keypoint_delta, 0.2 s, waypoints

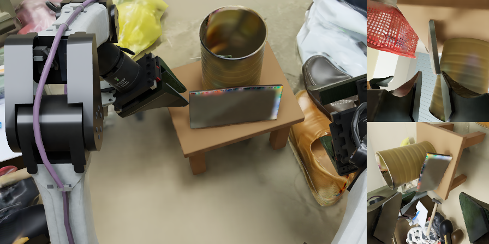R 220 646 364, -5 62 78, 31 75 -58, 87. L -9 735 452, 60 79 -12, -8 21 97, 28. Camera 996, 0 88 48, 100 0 0

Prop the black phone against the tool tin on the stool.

R500500500501500500500500500 L489488488497503507496504498
